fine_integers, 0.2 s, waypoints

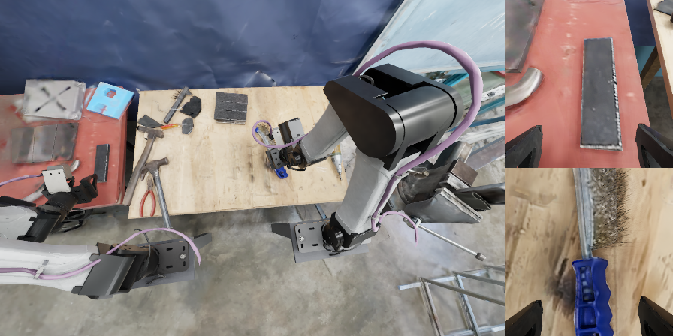R 284 -166 76, 33 10 -94, 27 -96 0, 64. L 267 509 91, 79 3 -61, 2 -100 -3, 64. Camera 63 2 741, 26 -9 -96, -13 -99 6
28414,-16578,7618,-30161,-4133,-5390,6414,26653,50882,9053,-27920,-53,-13669,6379

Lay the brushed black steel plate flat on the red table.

26726,-17168,10018,-30277,-4208,-4915,6438,25362,50241,11853,-28310,23,-13700,6464
